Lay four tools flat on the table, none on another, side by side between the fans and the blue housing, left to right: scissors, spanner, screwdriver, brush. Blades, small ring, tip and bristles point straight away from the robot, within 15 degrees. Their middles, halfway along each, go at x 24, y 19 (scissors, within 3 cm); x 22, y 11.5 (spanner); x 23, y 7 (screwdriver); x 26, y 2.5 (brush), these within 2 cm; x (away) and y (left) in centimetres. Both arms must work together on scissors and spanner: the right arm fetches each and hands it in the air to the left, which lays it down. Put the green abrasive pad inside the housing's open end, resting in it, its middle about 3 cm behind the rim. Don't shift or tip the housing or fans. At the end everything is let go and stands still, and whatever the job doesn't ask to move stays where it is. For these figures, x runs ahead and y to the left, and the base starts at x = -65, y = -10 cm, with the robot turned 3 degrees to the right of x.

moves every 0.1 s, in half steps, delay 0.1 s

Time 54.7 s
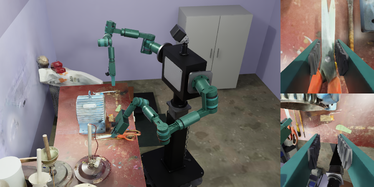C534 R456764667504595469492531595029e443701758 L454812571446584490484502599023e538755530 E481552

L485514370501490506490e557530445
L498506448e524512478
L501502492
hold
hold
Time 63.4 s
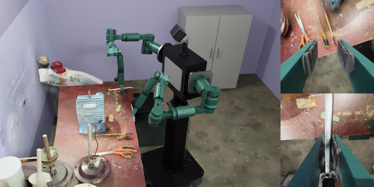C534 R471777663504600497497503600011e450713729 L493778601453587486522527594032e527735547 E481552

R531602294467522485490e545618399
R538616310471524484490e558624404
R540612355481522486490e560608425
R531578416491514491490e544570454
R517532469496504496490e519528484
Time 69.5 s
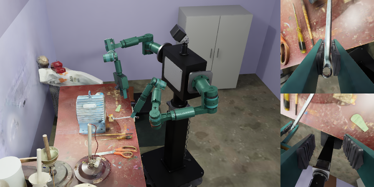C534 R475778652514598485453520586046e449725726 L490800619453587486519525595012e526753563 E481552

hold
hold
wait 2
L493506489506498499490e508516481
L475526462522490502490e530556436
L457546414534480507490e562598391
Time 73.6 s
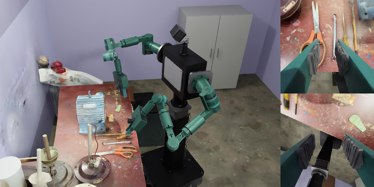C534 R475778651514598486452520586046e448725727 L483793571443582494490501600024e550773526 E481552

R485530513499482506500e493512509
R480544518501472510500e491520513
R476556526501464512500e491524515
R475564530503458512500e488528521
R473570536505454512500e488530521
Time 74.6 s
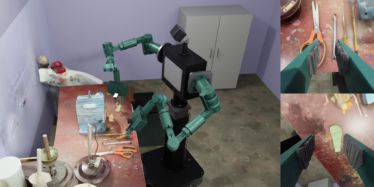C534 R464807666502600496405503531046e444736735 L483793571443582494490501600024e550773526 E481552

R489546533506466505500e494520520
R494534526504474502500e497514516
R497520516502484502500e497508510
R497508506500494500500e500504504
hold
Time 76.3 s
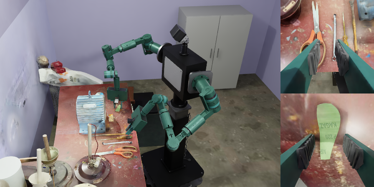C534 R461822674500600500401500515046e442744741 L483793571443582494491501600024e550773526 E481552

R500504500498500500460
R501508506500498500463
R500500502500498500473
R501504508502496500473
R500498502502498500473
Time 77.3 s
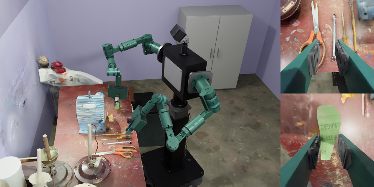C534 R459811666487599500402487512028e447737732 L483793571443582494491501600024e550773526 E481552

R483442418499492534490
R485444418499492534490
R485446418501492534490
R485446418501492534490
R485448420499490534490
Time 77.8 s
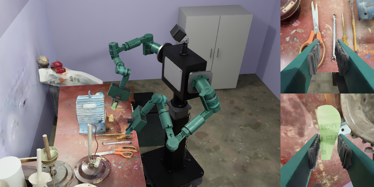C534 R454797645457590498410457506028e458727713 L483793571443582494491501600024e550773526 E481552

R492470455500494520490
R499490488
hold
hold
hold
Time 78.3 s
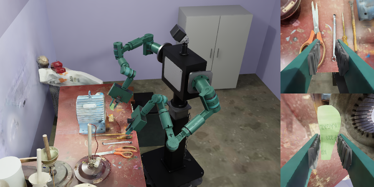C534 R454793640449586497414449503028e466723705 L483793571443582494491501600024e550773526 E481552

R498496498500500502490
R498490496499498506490
R495494488500494518490
R492498481499492530490
R492504477499492534490
R490508477501492536490
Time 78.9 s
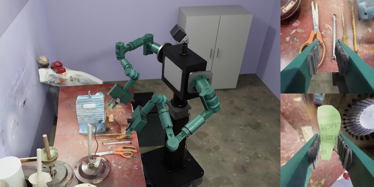C534 R451792636434575494425434500028e470724702 L483793571443582494491501600024e550773526 E481552

R490512477501492536490
R488512477501492534490
R493508485500494520490e517534487
R489506491499496512490e502532498
R478508494499498512490
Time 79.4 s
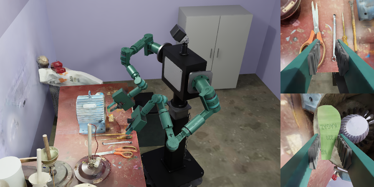C534 R448794632418556490444418496028e477730696 L483793571443582494491501600024e550773526 E481552

R475510492501496514490
R475508492501496514490
R477508492501498512490
R478514494499498506490e498530504
R482520496e491534507
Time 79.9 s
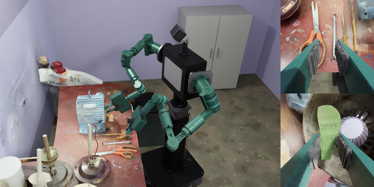C534 R441797630413547488453412495028e478735696 L483793571443582494491501600024e550773526 E481552

R482524500
R484524499
R486518499
R492514499
R494512499e497524506
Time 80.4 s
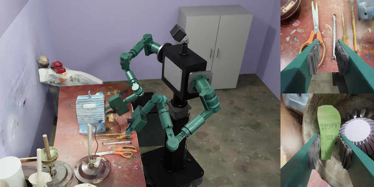C534 R438802629413548488453412495028e477740697 L483793571443582494491501600024e550773526 E481552

R496506500500500500514e497520506
R498502504500502500514
R500500500500500500511
hold
hold
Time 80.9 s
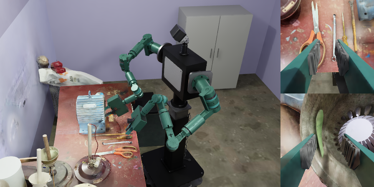C534 R436802630412547488453412495041e476742698 L483793571443582494491501600024e550773526 E481552

hold
R514490503
R528480506
R545466510501500492500
R559454511501500484500
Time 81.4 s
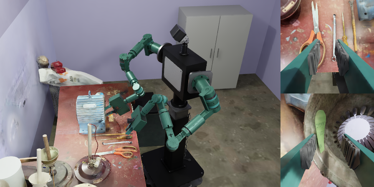C534 R442799631414549489451413494041e476740698 L483793571443582494491501600024e550773526 E481552

R565450512502500474500
R565450514501500466500e481468510
R536468507500500478500e487486509
R508492503
hold
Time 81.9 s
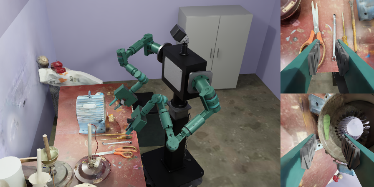C534 R455789633425565488436424494041e473733699 L483793571443582494491501600024e550773526 E481552

hold
hold
hold
hold
hold
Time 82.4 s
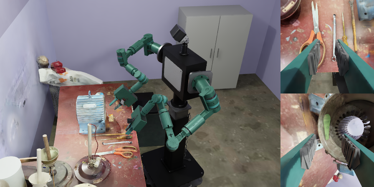C534 R454789633425565488436424494041e473733699 L483793571443582494491501600024e550773526 E481552

hold
hold
hold
hold
hold
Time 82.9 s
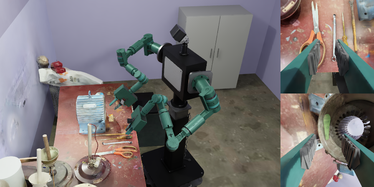C534 R454789633425565488436424494041e473733699 L483793571443582494491501600024e550773526 E481552

hold
hold
hold
hold
hold
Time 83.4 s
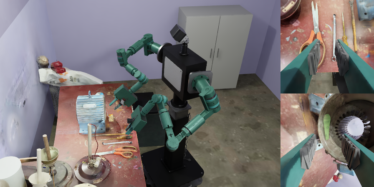C534 R454789633425565488436424494041e473733699 L483793571443582494491501600024e550773526 E481552

done
